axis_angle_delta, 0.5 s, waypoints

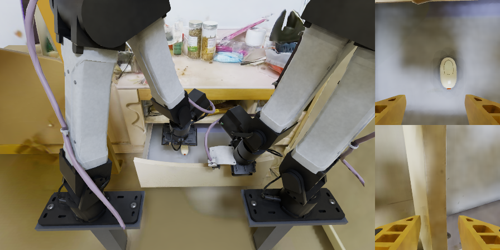R 176 -147 95, 39 -1 -92, 92 1 39, 37. L 272 36 103, 47 3 -88, 0 -100 -4, 60. Camera -196 25 589, 75 -3 -66, -2 -100 1

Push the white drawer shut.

right position: 8.5 0.1 0.4; rotation: 0.04 -1.00 0.05 9.4; gripper: 3.8
left position: -0.9 2.9 13.2; rotation: -0.52 -0.85 0.03 2.8; gripper: 7.7
